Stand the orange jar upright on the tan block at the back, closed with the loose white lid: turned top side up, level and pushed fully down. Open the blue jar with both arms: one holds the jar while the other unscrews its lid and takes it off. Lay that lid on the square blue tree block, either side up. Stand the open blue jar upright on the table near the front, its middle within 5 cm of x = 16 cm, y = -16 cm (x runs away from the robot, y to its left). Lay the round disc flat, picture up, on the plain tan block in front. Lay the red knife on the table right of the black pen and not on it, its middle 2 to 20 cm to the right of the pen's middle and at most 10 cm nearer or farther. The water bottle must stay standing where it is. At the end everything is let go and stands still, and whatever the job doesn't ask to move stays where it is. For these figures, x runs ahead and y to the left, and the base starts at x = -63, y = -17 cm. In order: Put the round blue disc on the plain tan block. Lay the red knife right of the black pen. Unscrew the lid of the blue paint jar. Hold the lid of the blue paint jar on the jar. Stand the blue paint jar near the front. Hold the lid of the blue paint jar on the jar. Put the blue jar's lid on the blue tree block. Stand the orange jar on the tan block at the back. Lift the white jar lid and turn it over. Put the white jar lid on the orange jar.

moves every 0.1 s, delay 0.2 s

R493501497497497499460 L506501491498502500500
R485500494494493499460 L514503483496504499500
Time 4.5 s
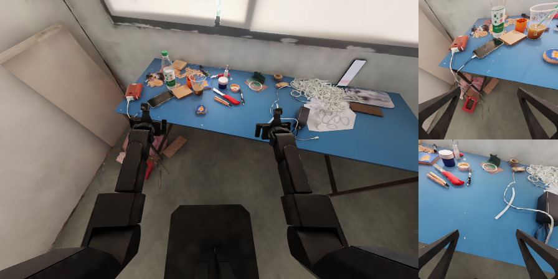C559 R572632350508554584599488498099e579608233 L433627350486551585598517506099e432607231

R475499490491488497465 L523505468494506499500
R472498486489485495485 L530505459493508499500
R466499482487482495500 L538504453492511498500
R461500480485481495500 L540503450492511498500
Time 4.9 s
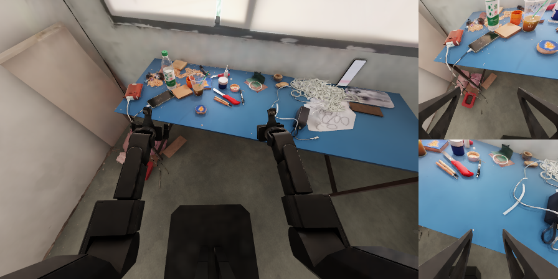C559 R564634346499566575598485514050e580607233 L439630340492558581599516499099e432607224

R460498481485481495500 L540501450492511498500
R459497484486480495500 L540502448491511498500
R460493488487480495500 L540502449492511498500
R461493488486480495500 L541502449492511497500
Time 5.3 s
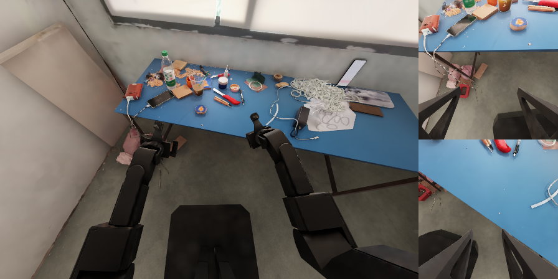C559 R550638336489582556590485540050e583606236 L452633323503568573598512484099e432607212

R460495487486481495500 L541503448491511497500
R458498486485481496500 L541502449491511497500
R461500487486483497500 L539501454492510497500
R462500490488485498500 L535501460493509497500
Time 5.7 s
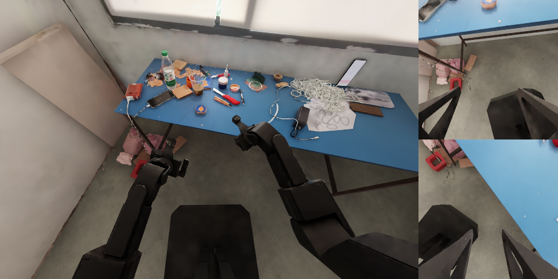C559 R535638327485595529572491569050e582605246 L468636301516578560594507466099e433604199

R472500493492489499500e497494524 L526500471495506497500
R480500497495493499500e503492521 L520499479497504498500
R491499499497495498500 L513498489
R502500502 L508497494
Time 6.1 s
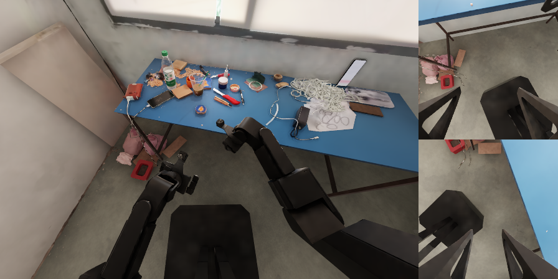C559 R521638322483598513559500580050e579603253 L477638290523582552591501458099e434603193

R504500503 L504498498
R503499503 L504498498
R503499503 L504498498
R502499503 L503498498
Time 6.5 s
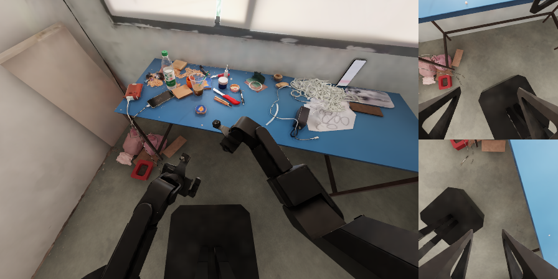C559 R522638322484598512559500581050e579603255 L479637289524582552590500457099e434602192

R501499502 L503499498
L502500499
hold
hold
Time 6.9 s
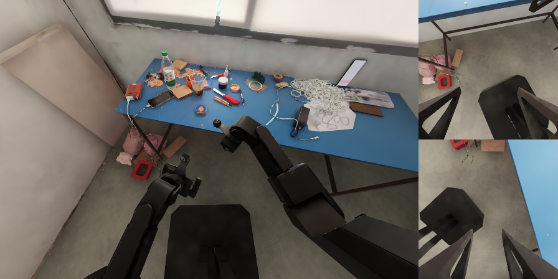C559 R522638323484598512559500581050e579602256 L479637288525582552590500457099e435603192

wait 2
B505500500
B510500500
B515500500
B519500499
B521499499
B521499499
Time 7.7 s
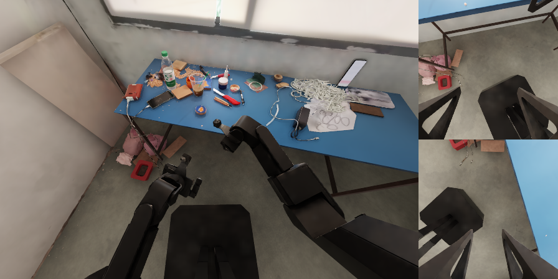C559 R522638324484598512559500581050e579602257 L480637289525582552590500457099e435603193

B521499499
B521499498
B521499498
B521499498
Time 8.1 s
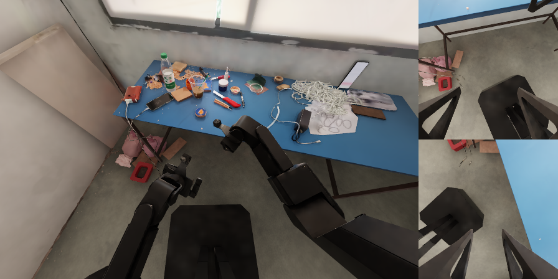C560 R522637324484598512560500580050e578602256 L479636290526582552590500456099e433602194

B521499499
B521499499
B521499499
B521499498
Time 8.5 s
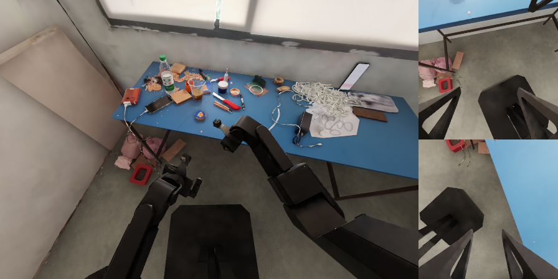C560 R521636322484598512560500580050e577601254 L478636288526582552589500455099e432601192

B521499498
B521499498
B521499499
B521499499
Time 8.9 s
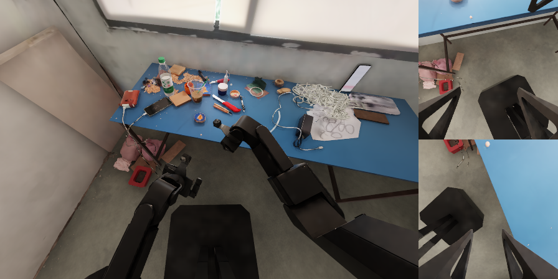C560 R523637327484598512558500581050e581602260 L481637292525582552590500457099e437602195

B521498499
B521498498
B521498498
B521499498
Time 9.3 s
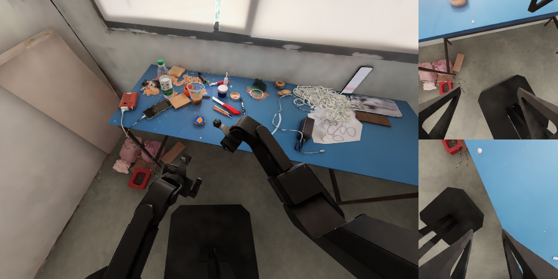C560 R524638324484598512560500580050e580602256 L481637290525582552590500456099e435603194

B521499498
B521499498
B521499499
B521499499
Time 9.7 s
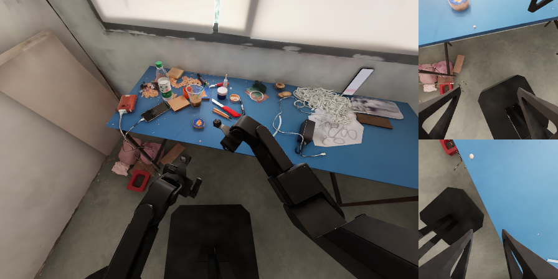C559 R525637324484598512560500580050e582601257 L482636290525582552590500456099e437602194

B521499499
B521499498
B521499498
B521498498
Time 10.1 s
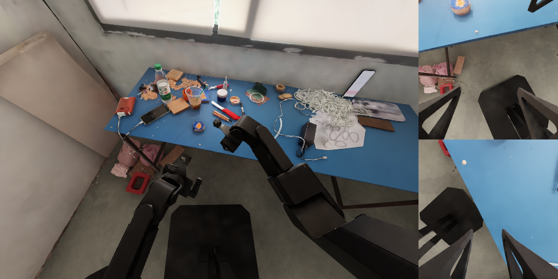C560 R522636324484598512560500580050e578601256 L479636290526582552590500455099e433601194

B521498498
B521498499
B521499499
B521499499
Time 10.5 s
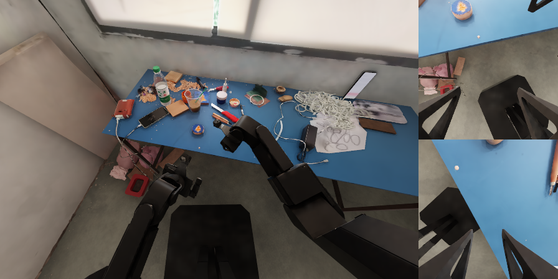C560 R524635322484598512559500580050e580599255 L481634288525582552590500456099e435599192

B521499498
B521499498
B521499498
B521499499
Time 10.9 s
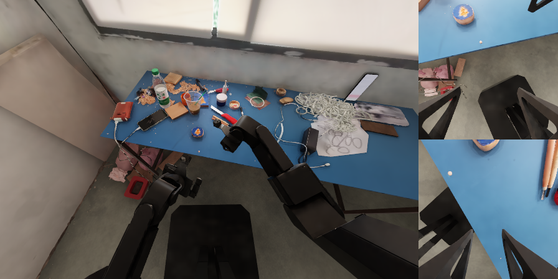C559 R525636324484598512560500580050e581601257 L482636290526582552590500456099e436601195

B521499499
B521499498
B521498498
B521498498
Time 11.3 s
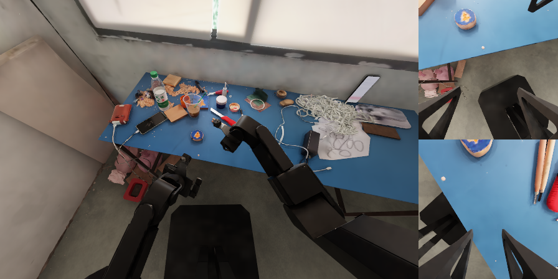C560 R523638321484598512559500580050e580603254 L480637287525582552590500456099e435603191

B521498499
B521499499
B521499499
B521499498
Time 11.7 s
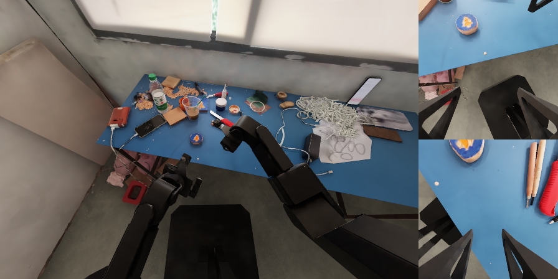C560 R518638321484598512560500580050e575603253 L475637287525582552590500456099e429603191

B521499498
B521499498
B521499498
B521499499
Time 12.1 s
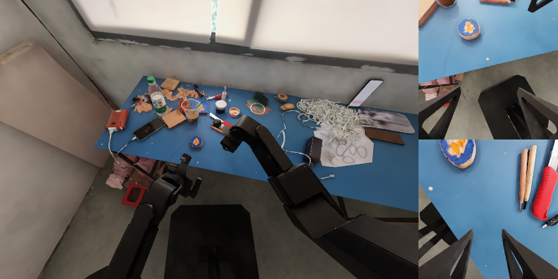C559 R525636324484598512558500581050e582601258 L482636290525582552590500457099e438601193

B521499499
B521498499
B521498498
B521498498
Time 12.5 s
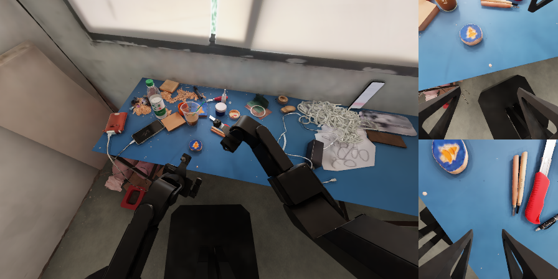C560 R523639323484598512559500581050e580603256 L480638289525582552590500457099e435603192

B521499498
B521499498
B521499499
B521499499
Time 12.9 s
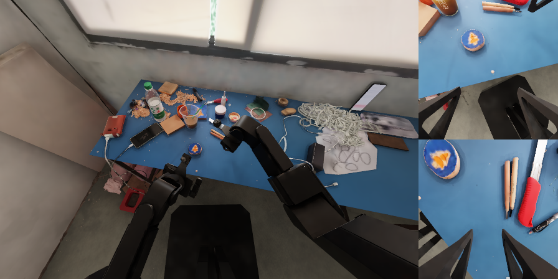C559 R522637324484598512560500580050e578601257 L479636290525582552590500456099e433602195

B521499498
B521499498
B521499498
B521499499
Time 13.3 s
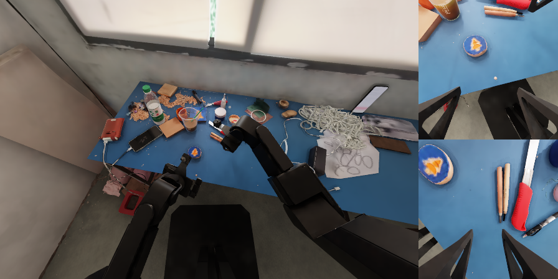C560 R526638321484598512559500580050e583603254 L483638287525582552590500456099e438603191

B521499499
B521498499
B521498498
B521498498
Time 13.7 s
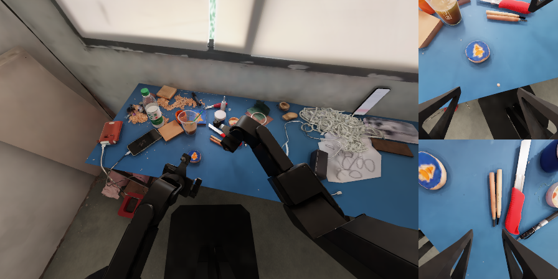C559 R525636325484598512559500580050e582600257 L482635291525582552590500456099e437600195

B521499498
B521499498
B521499499
B521499499
